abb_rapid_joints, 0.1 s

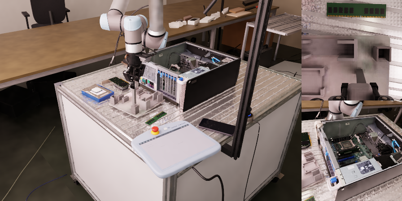R joints 37 -73 99 -118 -87 118, 465 -380 141, 1 -1 -100, 17 -99 1, 31. Camera 1422 -1109 746, -65 57 -50, 66 76 0
MoveAbsJ [37.1,-72.6,99.1,-118.0,-87.2,117.8], vmax, fine, tool0;
g_MoveTo 31.0;

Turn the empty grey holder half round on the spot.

MoveAbsJ [37.3,-71.9,100.3,-119.6,-87.2,118.0], vmax, fine, tool0;
g_MoveTo 0.3;
